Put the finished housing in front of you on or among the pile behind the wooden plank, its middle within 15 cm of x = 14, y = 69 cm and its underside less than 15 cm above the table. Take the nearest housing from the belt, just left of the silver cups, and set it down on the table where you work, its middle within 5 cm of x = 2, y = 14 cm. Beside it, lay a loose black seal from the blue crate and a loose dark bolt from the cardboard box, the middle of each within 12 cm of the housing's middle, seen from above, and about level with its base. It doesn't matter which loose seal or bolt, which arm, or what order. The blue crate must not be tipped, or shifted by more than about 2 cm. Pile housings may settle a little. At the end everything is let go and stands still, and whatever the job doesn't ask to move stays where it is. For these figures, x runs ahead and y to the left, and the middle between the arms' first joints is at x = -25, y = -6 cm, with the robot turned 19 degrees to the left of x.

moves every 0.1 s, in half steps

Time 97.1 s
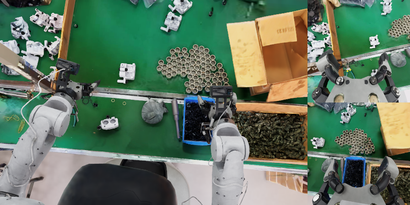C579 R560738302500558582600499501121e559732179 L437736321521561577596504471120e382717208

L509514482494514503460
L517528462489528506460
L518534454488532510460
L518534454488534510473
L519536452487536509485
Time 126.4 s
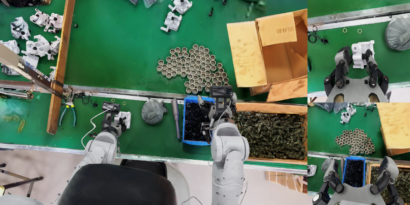C579 R560738302500558582600499501121e559732179 L464784287512579560598500480043e417725180

L500500500500500500530
L500500500500500500530
L500500500500500500526
L500502498498500500508
hold
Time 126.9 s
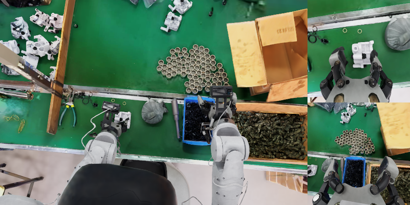C579 R560738302500558582600499501121e559732179 L464784287512579560598500480071e417725181

hold
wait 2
L500468500
L500436500
L491410508
L482404512
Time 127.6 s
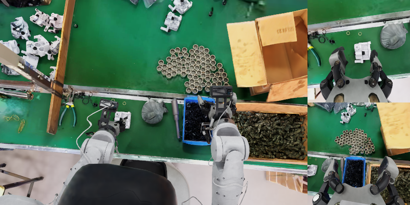C579 R560738302500558582600499501121e559732179 L463772287512580559598500480071e416725181

L466422523
L455442529
L446456529
L447456531
L447456531
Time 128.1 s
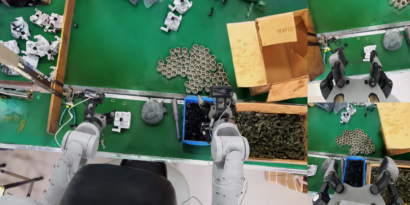C579 R560738302500558582600499501121e559732179 L452758293513580559598499480071e412726186

L447458531
L447458531
L447456531
L445456531
L445456531e464498537
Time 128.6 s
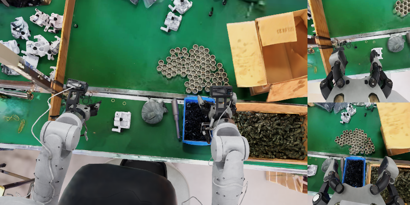C579 R560738302500558582600499501121e559732179 L439748299513580559598499479071e408727192

L465472521e470498524
L486488511
hold
hold
hold
R498516488491488496460
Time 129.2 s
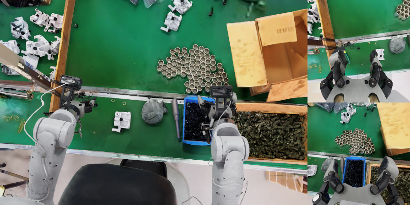C579 R559739302498559581600499503115e560732179 L436746301512579560598500480071e405727195

R495532474480476490460
R501538471477472486460
R499534474477472488460
R501534473477472488460
R499534474477472488474
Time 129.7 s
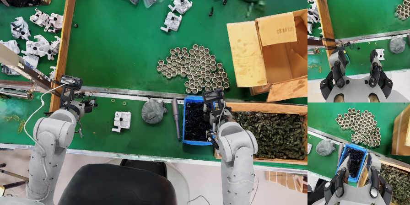C579 R558748294486575565595492529044e570729181 L436746301512579560598500480071e405727195

R499536474477472488489e568472517
R497534474477472488500e575464520
R503536471477470484500
R499534474477470486500
R497536474475472488500e555464532
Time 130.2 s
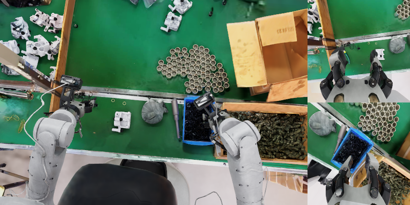C579 R556758287480588543583492555038e583723186 L436746301512579560598500480071e405727195

R497538474477472488500e559456533
R503544471477470484500
R498548468477470486500
R497548472480476490500e528474529
R498546478484482493500e531470525
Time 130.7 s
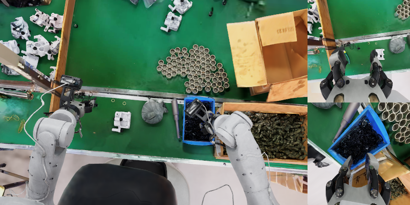C579 R555769279482596521567497574038e592716193 L436746301512579560598500480071e405727195

R505538483488486492500
R502522489493492495500
R501518494496496499500e518480511
R499520494e524474510
R505522493497498496500
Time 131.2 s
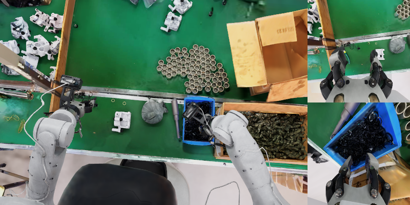C579 R555776276483597515563499578038e596711196 L436746301512579560598500480071e405727195

R501518496
R500514498500498498500e514484508
R499514496e516480509
R505514495498498498500
R503514495
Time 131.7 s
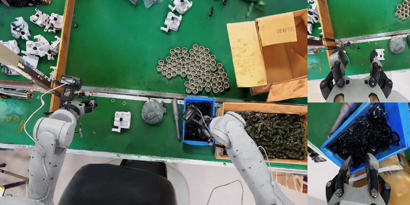C579 R555779275484598513562500579038e598709197 L436746301512579560598500480071e405727195

R500508500
Re505492505
Re507492505
hold
hold
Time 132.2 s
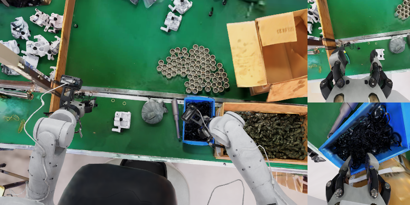C579 R555780275484598513561500579038e598708197 L436746301512579560598500480071e405727195

hold
R504506501
R507510503
R506510501
R506512501
R500500500
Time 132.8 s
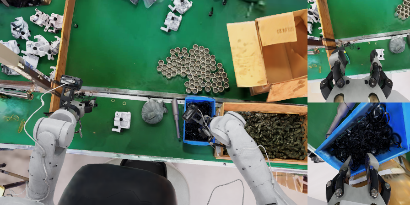C579 R555781276483598513562500579038e598708197 L436746301512579560598500480071e405727195

R500500500
hold
hold
hold
R500498500500486498500
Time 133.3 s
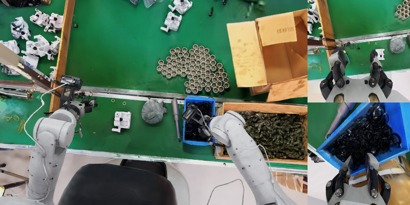C579 R555781276483598513560500580038e598708198 L436746301512579560598500480071e405727195

R498494498499474496500
R498492500499470496500
R500492500499468496500
R502496502499468494500e511478524
R502498502499468494500e513474528
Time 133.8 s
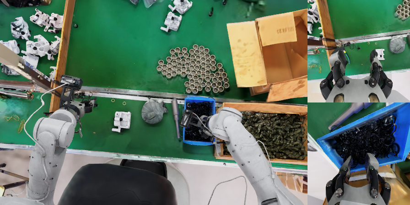C579 R555780275484599507535499594038e599706202 L436746301512579560598500480071e405727195

R507496503499468494500
R505498503499470494500
R505500503499470496500
R502500502499468496500e509476525
R500498502500482498500e510476519
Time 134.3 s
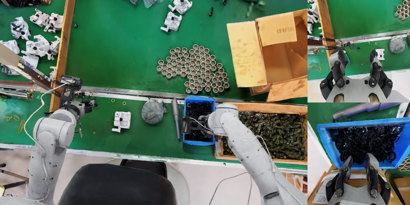C579 R556780275487599502509499600038e600703207 L436746301512579560598500480071e405727195

R505496503502494498500
hold
hold
hold
hold
R498506498
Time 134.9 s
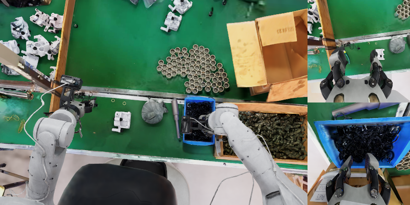C579 R556780276488599502508498600038e601701208 L436746301512579560598500480071e405727195

R498512498
R497516496498500498500
R497516496e503488516
R498516498e505482517
R505510503
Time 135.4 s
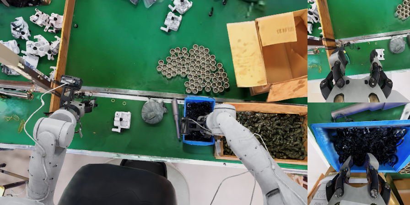C579 R555784275488599501507500600038e601700210 L436746301512579560598500480071e405727195

R503508504
R500508502
R498506502
R498506500e504486511
R498508498e505484513
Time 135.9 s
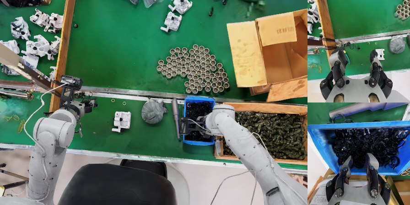C579 R555785275488599501507500600038e601699211 L436746301512579560598500480071e405727195

R504506501
R505506503
R500500500
R500500500
R500498500
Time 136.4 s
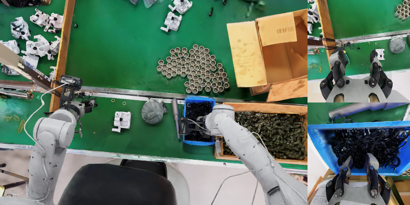C579 R555786275488599502507499600038e602698211 L436746301512579560598500480071e405727195

hold
hold
R500500500500500502474
R500500500500500502474
R502500500500500500483
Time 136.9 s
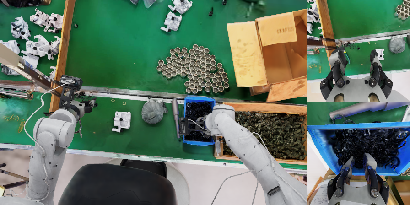C579 R555785275487599502507499600026e602698211 L436746301512579560598500480071e405727195

R502500500500500500487
R500500500500500500487
R500500500500500500487
R500472500
R500444500
R483418507
R469406506
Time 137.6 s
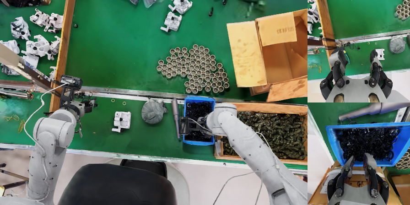C579 R553774274488599500508501600026e604694211 L436746301512579560598500480071e405727195

R475438507
R491478508e504484509
Re503488506
hold
hold
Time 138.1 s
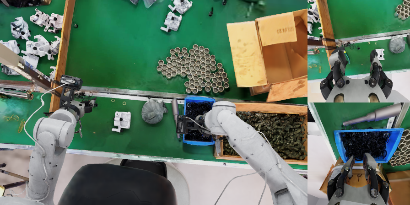C579 R551769275488599501507499600026e604692213 L436746301512579560598500480071e405727195

hold
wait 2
R475502495500508500490
R451504491500516502490
R430506485501518504490
R429510481500520502490
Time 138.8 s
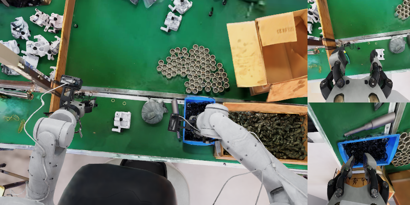C579 R542770274487599505521498598026e602694215 L436746301512579560598500480071e405727195

R425510480498520502490e481514526
R425510482499520504490e479510530
R428506487501518504490
R426506486502520502490
R426508484500520502490
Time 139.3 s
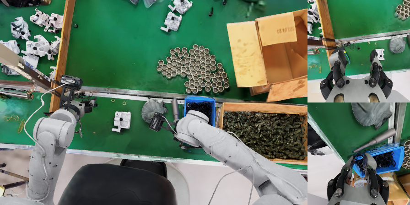C579 R525772271487599508541498591026e596699221 L436746301512579560598500480071e405727195

R423508480499520504490
R427508481500520502490e466514533
R427510479500520502490e462508538
R426506486502520502490
R426506488502520502490
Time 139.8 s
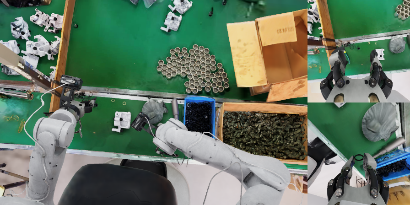C579 R507773267487598512559498580026e586704229 L436746301512579560598500480071e405727195

R428508483500520502490
R427510481498520502490e450510534
R427512481501520504490e448504538
R431510489502518502490
R434520486500516502490
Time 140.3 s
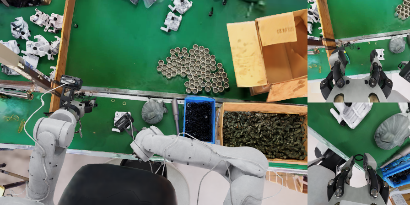C579 R489776264487598516574499567026e573708235 L436746301512579560598500480071e405727195

R434530486500516502490
R448542483500512500490e449520508
R461542487e460514504
R474538491498504500490
R485522495
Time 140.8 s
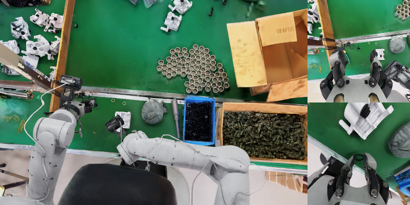C579 R479784262488598517579500561026e563713236 L436746301512579560598500480071e405727195

R489520494
R489520496
R489522494
R491518496
R493516497
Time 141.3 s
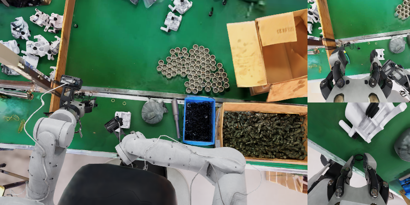C579 R477789262488598516580500560026e561715235 L436746301512579560598500480071e405727195

R493516497
R493516495
R493516495
R493510495
R495504497
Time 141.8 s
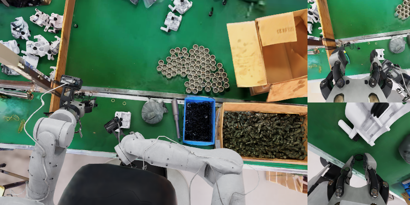C579 R476791261488598516580500560026e559716234 L436746301512579560598500480071e405727195

hold
hold
hold
R500500498500500500515
R500500498500500500515
R500500498500500500511
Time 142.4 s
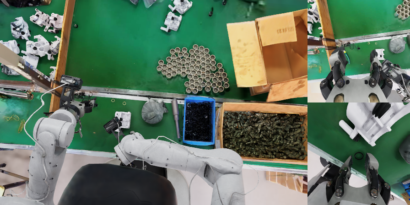C579 R476792261488598516580500560037e559716234 L436746301512579560598500480071e405727195

hold
hold
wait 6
R508468500
R516434501
R533416512504504501500
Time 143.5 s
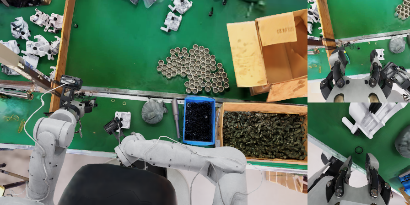C579 R478784260488598516580500560038e563713236 L436746301512579560598500480071e405727195

R548416515506508501500
R558436513506510501500
R560450515506510501500
R566464514504512501500
R566470516507514503500
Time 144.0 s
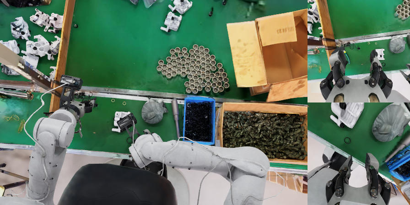C579 R493771262489597521585499552038e577706235 L436746301512579560598500480071e405727195

R568474515507514503500
R568472514506514501500
R568472514506516501500e556470473
R568472514506514501500
R568472515506514501500
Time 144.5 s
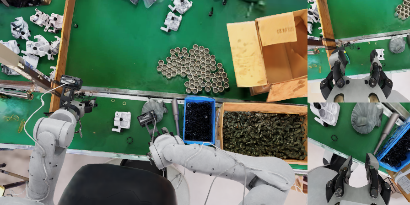C579 R509765265491596527591497541038e591700227 L436746301512579560598500480071e405727195

R568472514507516503500
R567472512507516503500
R569476509504514501500
R567476510504514501500
R569474511504514501500
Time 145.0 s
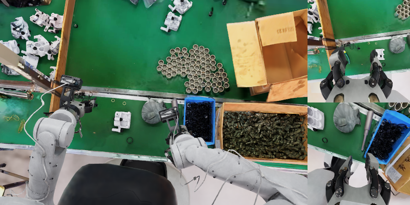C579 R526758267493594532596497529038e602694215 L436746301512579560598500480071e405727195

R569474509504514501500
R569474511506516501500
R567474510507516503500
R567474510507514503500
R569476509504514501500
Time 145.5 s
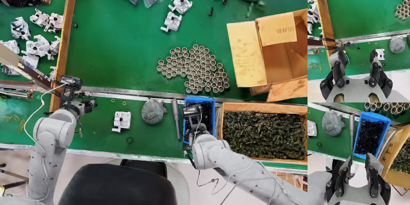C579 R543752269495593537599499516038e610686202 L436746301512579560598500480071e405727195

R571476509504514499500e518474446
R571478511506516499500e514472446
R571482507504518501500
R573484507504518501500
R575486508504518499500
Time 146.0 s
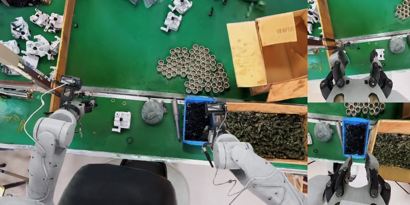C579 R560747271500591541600499502038e614677190 L436746301512579560598500480071e405727195

R577490508504520499500
R575490508504520499500
R576494506504520497500
R576496506504522497500
R576500504504524499500
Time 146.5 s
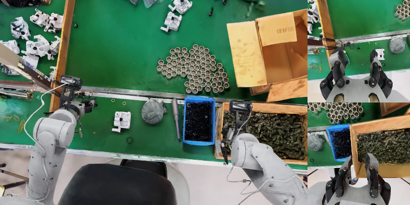C579 R578746273508590543599499484038e615668183 L436746301512579560598500480071e405727195

R578502503504524499500
R578504503502524498500
R578506501502524498500
R576506502502524500500
R578506501502526498500
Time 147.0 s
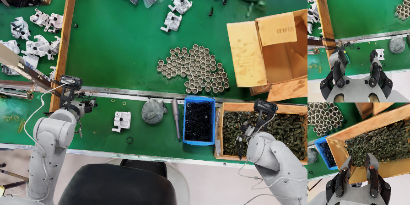C579 R596747273518589542593499463038e615664179 L436746301512579560598500480071e405727195

R576504504502526498500
R574504504504524499500
R578502503504524499500
R578502503504524497500
R576504506504524497500
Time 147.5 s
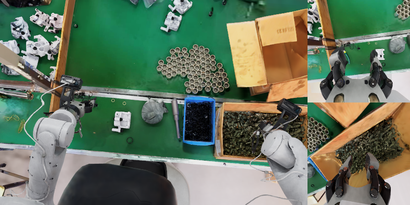C579 R615749274528588539583498445038e615663178 L436746301512579560598500480071e405727195

R574510504502524500500
R570516505502522500500
R570520505504520499500
R566528506504516499500
R564536504502514500500
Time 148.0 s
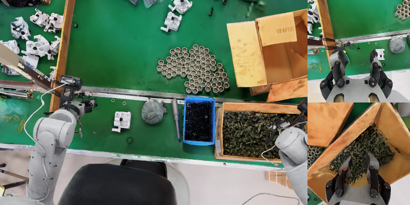C579 R632754275535587536573499431038e615666180 L436746301512579560598500480071e405727195

R555546502500512500500
R553550502500510500500
R543550502500508500500
R535544501
R525538501
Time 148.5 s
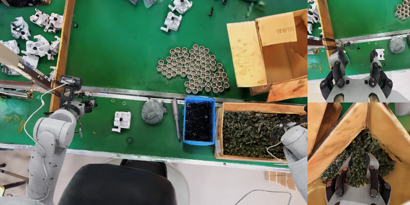C579 R643765275537587534568499427038e615672185 L436746301512579560598500480071e405727195

R516522501
R513518502
R511518504
R511520502
R511516502
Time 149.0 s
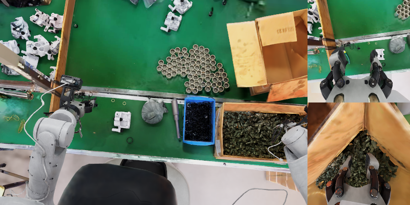C579 R645770276537587533568499427038e614675187 L436746301512579560598500480071e405727195

R509514502
R508512500
R508514500
R509514502
R506508501
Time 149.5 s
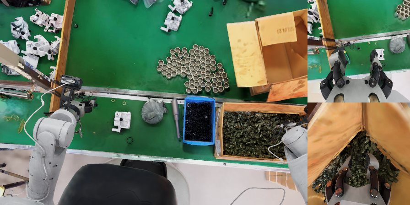C579 R647773276537587533568499427038e614677188 L436746301512579560598500480071e405727195

hold
hold
hold
R502504500502502500500
R500510498
R497514496
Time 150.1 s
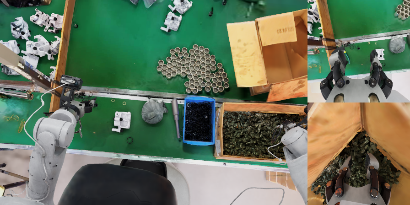C579 R647774275538586534567499426038e614678188 L436746301512579560598500480071e405727195

R497514496
R498514498
R498514498
R498514498
R499512496500502502500
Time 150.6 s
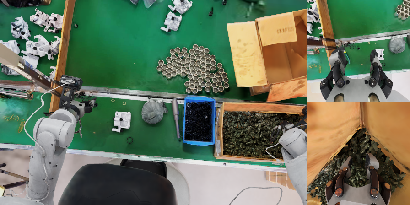C579 R647778275538586534567500426038e613679189 L436746301512579560598500480071e405727195

R500510498
R498508500
R498508502
R498508500
R500506500
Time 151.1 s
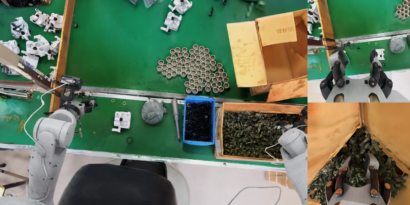C579 R647779275537586534567500426039e613680189 L436746301512579560598500480071e405727195

R500500500
hold
hold
R500498500
R498498498
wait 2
R502498500500500500461
R502498500500500500461
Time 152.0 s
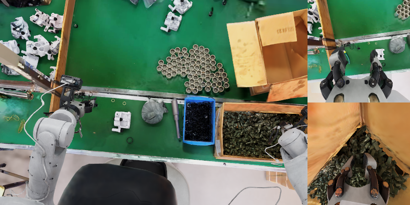C579 R647779275537587534567500426020e613679189 L436746301512579560598500480071e405727195

R500498500500500500474
R500498500500500500487
R500498500500500500487
R500500500500500500487
R498468500
R498436500
R489404504
